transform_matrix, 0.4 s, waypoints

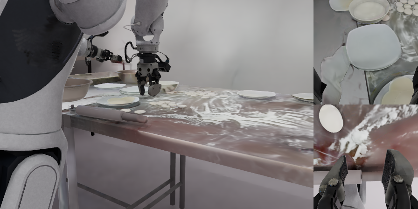R 372 -109 86, 0 -1 -100, -1 -100 1, 50. L 553 239 198, 95 -15 -29, -17 -99 -4, 120. Camera -444 -743 257, 79 58 -20, 59 -81 0
right matrix: 1.000 -0.007 0.002 0.372 -0.007 -1.000 -0.007 -0.109 0.002 0.007 -1.000 0.086; gripper: 0.050
left matrix: 0.280 -0.168 0.945 0.553 -0.084 -0.985 -0.151 0.239 0.956 -0.037 -0.290 0.198; gripper: 0.120

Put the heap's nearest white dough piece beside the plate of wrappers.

right matrix: 1.000 -0.006 0.000 0.368 -0.006 -1.000 -0.006 -0.145 0.000 0.006 -1.000 0.102
